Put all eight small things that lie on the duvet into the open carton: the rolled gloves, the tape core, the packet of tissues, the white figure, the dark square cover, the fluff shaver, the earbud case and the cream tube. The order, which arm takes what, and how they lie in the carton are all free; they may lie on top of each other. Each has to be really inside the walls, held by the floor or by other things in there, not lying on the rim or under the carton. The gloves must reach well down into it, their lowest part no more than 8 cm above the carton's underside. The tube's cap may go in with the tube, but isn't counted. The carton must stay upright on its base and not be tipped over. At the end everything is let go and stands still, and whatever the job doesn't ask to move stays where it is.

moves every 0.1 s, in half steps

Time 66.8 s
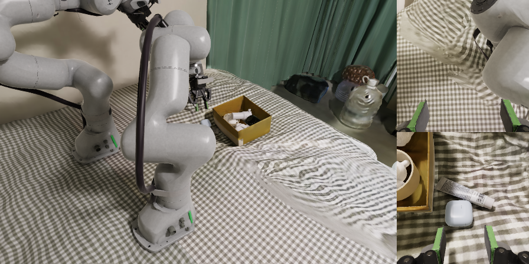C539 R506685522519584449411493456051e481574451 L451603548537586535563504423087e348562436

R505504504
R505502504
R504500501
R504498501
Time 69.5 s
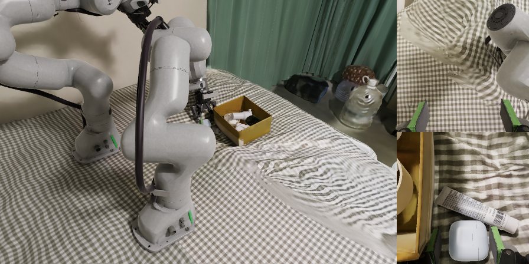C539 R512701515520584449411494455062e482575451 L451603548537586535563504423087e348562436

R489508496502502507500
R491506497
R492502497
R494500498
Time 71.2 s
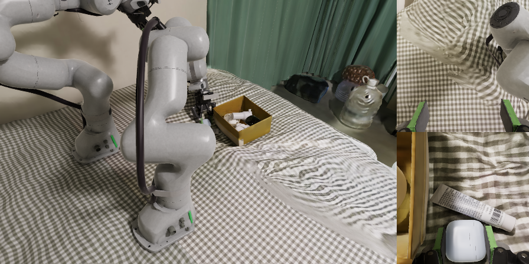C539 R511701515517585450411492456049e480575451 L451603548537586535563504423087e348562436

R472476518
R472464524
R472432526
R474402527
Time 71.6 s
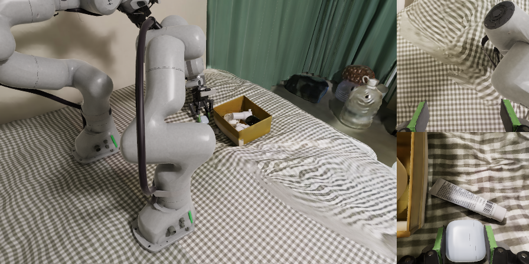C539 R508697517518585451411492455049e478573450 L451603548537586535563504423087e348562436

R481364519506502500490
R487336512512502502490e488416437
R521340501524502504490e500396415
R551354488530500506490
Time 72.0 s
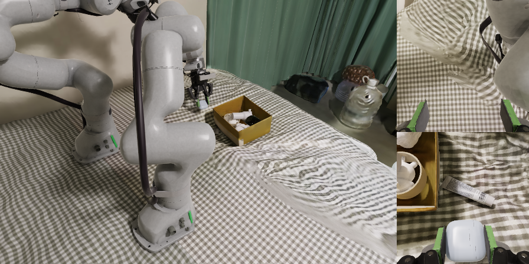C539 R508675523518589458411496454049e477564443 L451603548537586535563504423087e348562436

R598404475540500508490
R633446471550500509490
R642488470549500511490
R634512469545500510490
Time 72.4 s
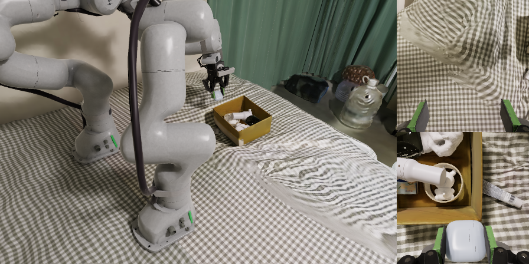C539 R529665521515597482412504453049e483552430 L451603548537586535563504423087e348562436

R603530477537498509490
R577542487532498507490
R549558498526498505490
R537568504522498504490
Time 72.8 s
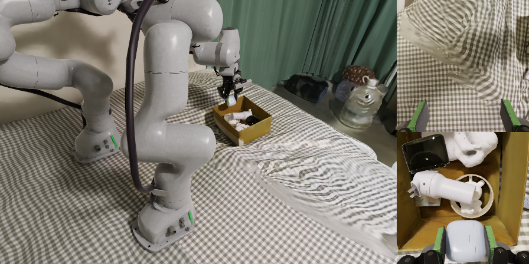C539 R543672518511599499411510454049e488550426 L451603548537586535563504423087e348562436

R522572510516498503490
R516576514509498503490
R510570519
R507564522
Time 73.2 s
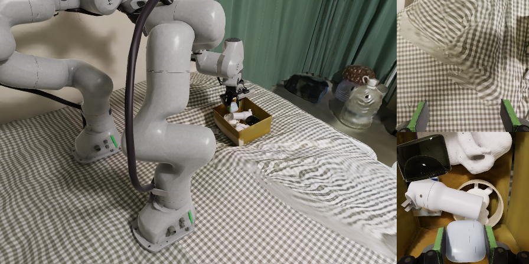C539 R545681517510599504411511455049e490551429 L451603548537586535563504423087e348562436

R503546522
R501530522
R501516522
R503510522
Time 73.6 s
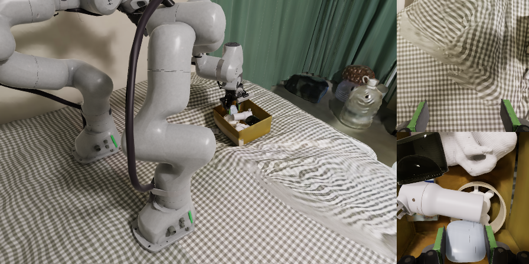C539 R545685518510599504412511455049e491553431 L451603548537586535563504423087e348562436

R503508520
R505508515
R504508508
R501506503
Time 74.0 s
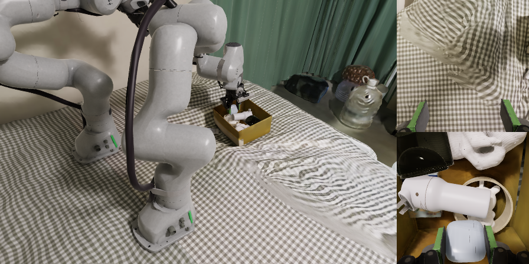C539 R546686520510599505412511454049e492555432 L451603548537586535563504423087e348562436

hold
R497498497
R497496497
R497496497
R497496497
R497496497
R497496497
R497496497
R497496497
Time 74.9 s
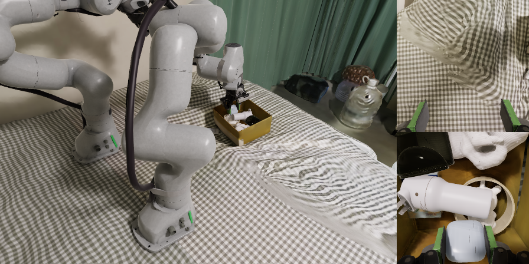C539 R546686521510599505412511454049e492555433 L451603548537586535563504423087e348562436

R497496497500500500514
R497496497500500500511
R497494497500500500511
R497496497500500500506
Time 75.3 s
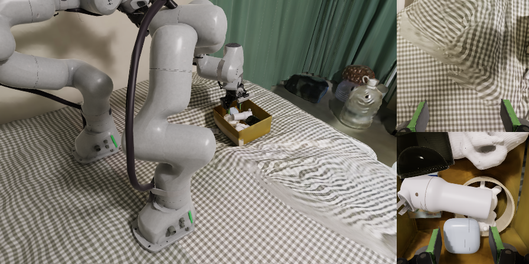C539 R546686521510599505412511454060e492555433 L451603548537586535563504423087e348562436

R497496497
R498496495
R498496495
R498498495
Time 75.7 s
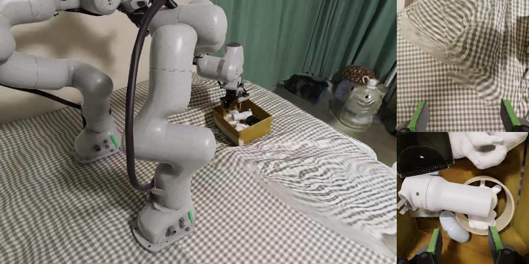C539 R546686521510599505412511454059e492555433 L451603548537586535563504423087e348562436

R498498495
R498500495
R498500495
R499500496
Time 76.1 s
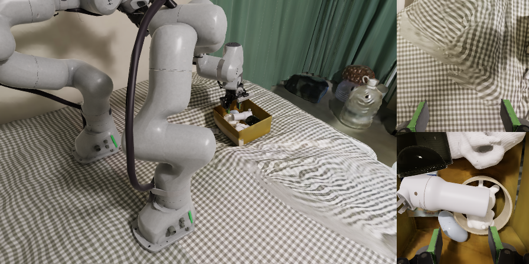C539 R545686520510599505412511454059e492555432 L451603548537586535563504423087e348562436

hold
hold
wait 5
R500484500
R498466499
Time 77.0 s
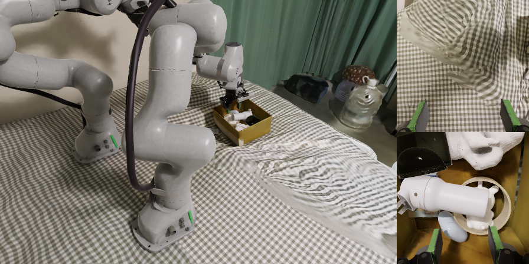C539 R546685520510599505412511454059e491554431 L451603548537586535563504423087e348562436

R489432496501490498500
R481402489498480499500
R451390470497456497500
R427386453498438495500
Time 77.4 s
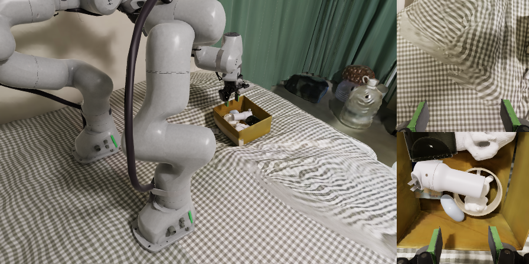C539 R542673520509599507418511444059e489549424 L451603548537586535563504423087e348562436

R392424434496418492500
R363462420496404492500
R353518417497396490500
R362558424500394487500
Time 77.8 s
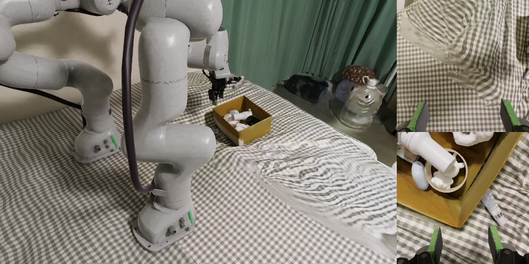C539 R522667510507599509453511412059e485541410 L451603548537586535563504423087e348562436

R401590444503410486500
R437608463502424488500
R474594484501446490500
R497580503501462492500
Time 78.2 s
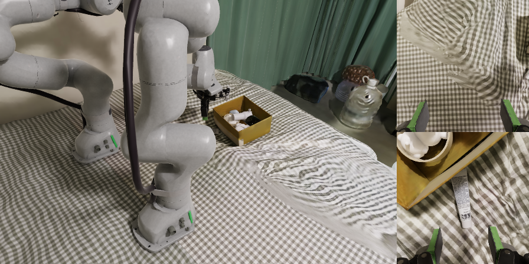C539 R510680502507599512488513402059e483540409 L451603548537586535563504423087e348562436

R509554518500478494500
R511534523501488496500
R510520525503494497500
R510512527
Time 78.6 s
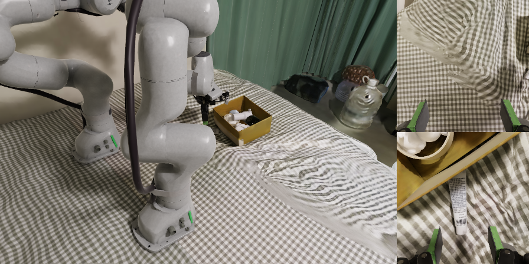C539 R510685501508599513495513401059e484542413 L451603548537586535563504423087e348562436

R510510525
R509510522
R510512520
R509510518
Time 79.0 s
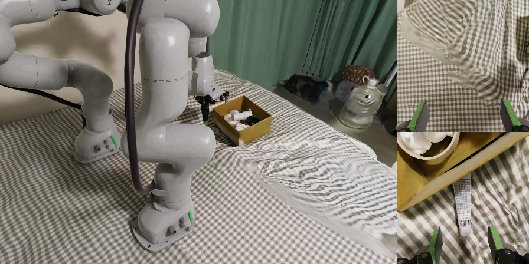C539 R510685503508599514496514401059e484542414 L451603548537586535563504423087e348562436

R506508513
R502504507
hold
R499496497
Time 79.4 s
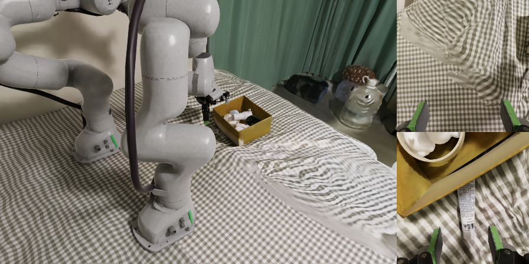C539 R511687505508599514496514401059e484543416 L451603548537586535563504423087e348562436

R499494496
R499494496
R499494496
R499494496
R499494496
R499494496
R499494496
R499494496
R495512496500498500494
R491528495501498498494
R489550496503498499494
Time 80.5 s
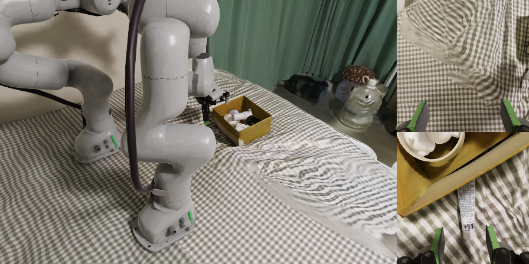C539 R511687504509599515496515401053e484543417 L451603548537586535563504423087e348562436

R487570500
R490576503
R495576507
R500570511
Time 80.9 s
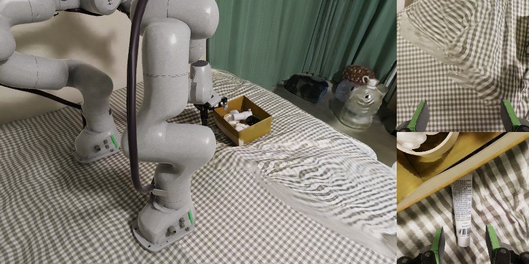C539 R509694503509598516498516401053e484546421 L451603548537586535563504423087e348562436

R504562514
R504558518
R506556519
R505546517
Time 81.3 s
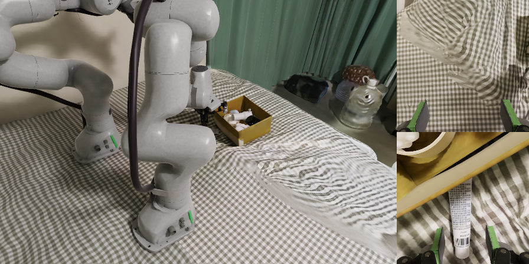C539 R510700504509598515499516401053e485549426 L451603548537586535563504423087e348562436

R504536514
R502528513
R500522511
R499518510
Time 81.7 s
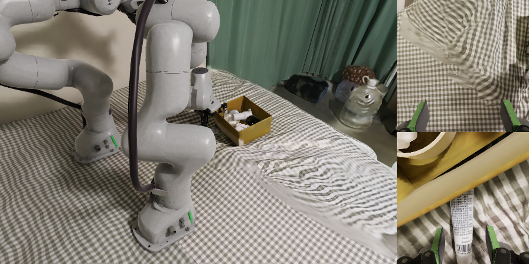C539 R510702505509598515498516401053e486551429 L451603548537586535563504423087e348562436

R500514506
R501510504
hold
hold
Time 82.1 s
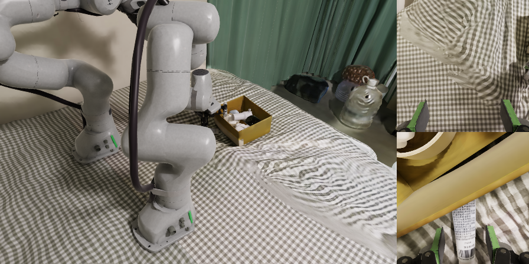C539 R510704506509598515497515401053e486552431 L451603548537586535563504423087e348562436

R501496498
R499494497
R499494497
R499496497
R499496497
R499496497
R499496497
R499496497
R499494497500498500460
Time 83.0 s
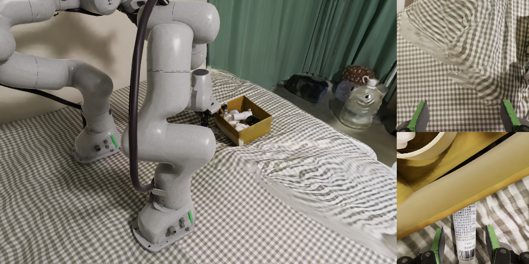C539 R510704506509598515497515401053e486552431 L451603548537586535563504423087e348562436

R499494497500498500460
R499494497500498500460
R499494497500500500463
R499494496500500500476
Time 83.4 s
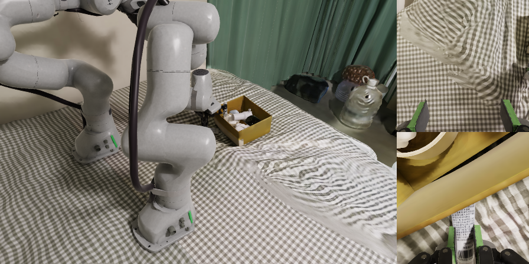C539 R510704506509598515498515401023e486552431 L451603548537586535563504423087e348562436

R499494496500500500476
R489492490500500500476
R476492483
R469482479
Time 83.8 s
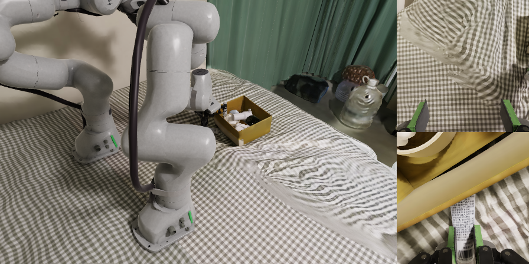C539 R509704505508598515498515401023e485551429 L451603548537586535563504423087e348562436

R466472477
R464446477
R467424474
R467386467
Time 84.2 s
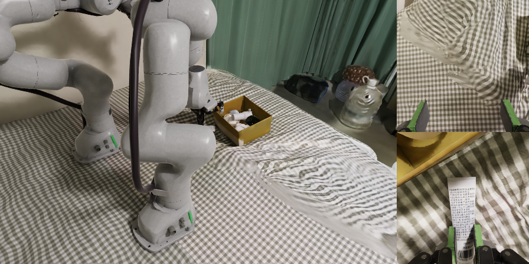C539 R504697504508598516499517401023e483547423 L451603548537586535563504423087e348562436

R466356463
R489346458497500497490
R513348456498496495490
R568382458495488490490
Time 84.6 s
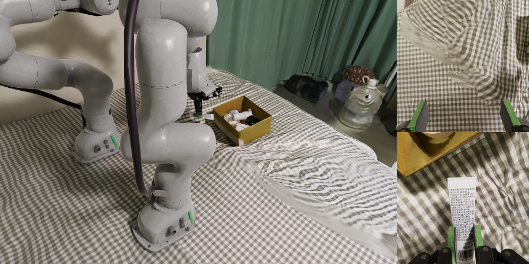C539 R503676501508598516501516401023e482539404 L451603548537586535563504423087e348562436

R615414462494480487490
R654456472491468482490
R681484479488462479490
R686500489485460476490
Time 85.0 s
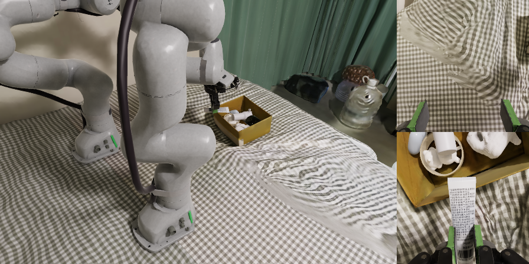C539 R523667495511598517517515403023e485537394 L451603548537586535563504423087e348562436

R685508497483458475490
R664524509483464477490
R648540514482468479490
R622560520483476481490
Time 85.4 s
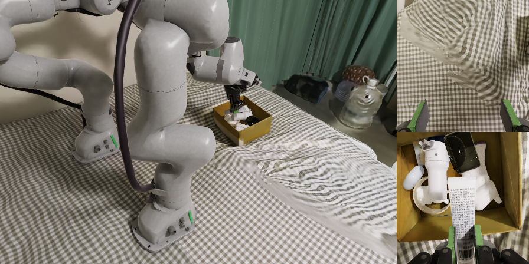C539 R544667493516598515536508407023e489538399 L451603548537586535563504423087e348562436

R606572525486480485490
R584580527490484486490
R568582528491488488490
R552574527493492491490
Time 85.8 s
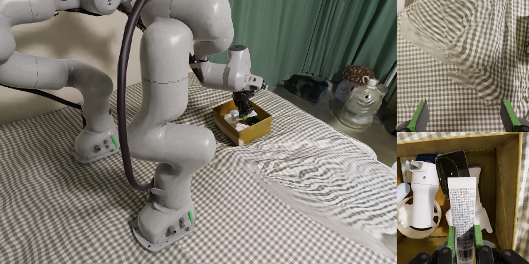C539 R554676493520597512544502410023e491541410 L451603548537586535563504423087e348562436

R541566527494494492490
R531546526498496495490
R526532524
R522520521
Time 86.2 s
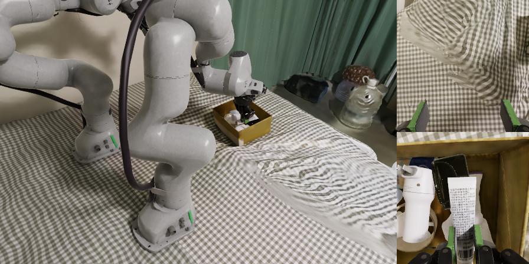C539 R556681494521597511546501411023e492544415 L451603548537586535563504423087e348562436

R521514518
R519514517
R517514517
R514516515
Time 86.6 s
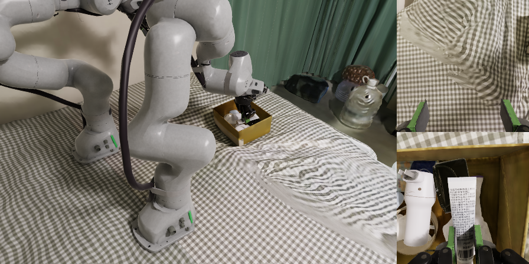C539 R558681495522597512546501411023e493545417 L451603548537586535563504423087e348562436

R511514512
R508510507
R503504503
hold
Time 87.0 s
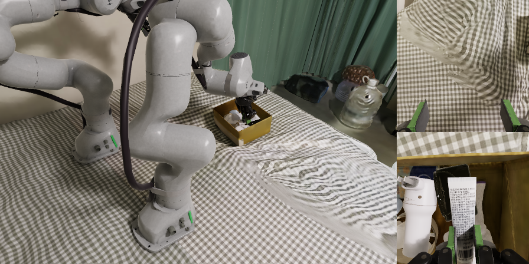C539 R559684497523597511546499411023e493546420 L451603548537586535563504423087e348562436

R499494497
R497494497
R497494497
R497494497
R497494497
R497494497
R497494497
R497494497
R497494497500500500515
R497494497500500500515
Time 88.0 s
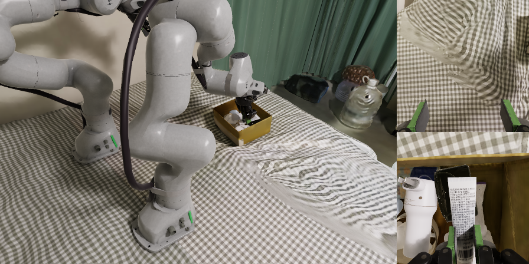C539 R559683497523597511546499411026e493546420 L451603548537586535563504423087e348562436

R495494496500500500515
R496496494500500500509
R496500494
R496502492
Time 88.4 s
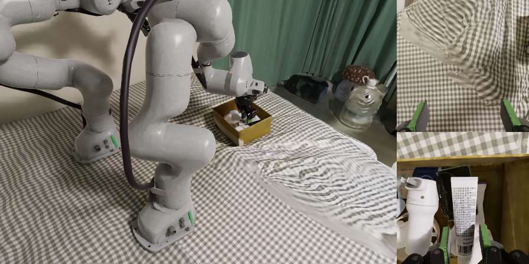C539 R559683497523597512546500411038e493546419 L451603548537586535563504423087e348562436

R498502495
R499502497
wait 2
R496484499
R495470496
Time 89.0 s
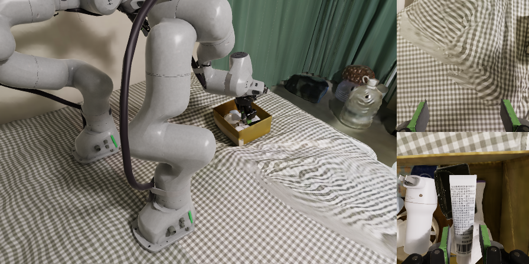C539 R559682497522597512546500411038e493545418 L451603548537586535563504423087e348562436

R489440496497500501500
R481418493
R480386503493500508500
R480364514491500514500
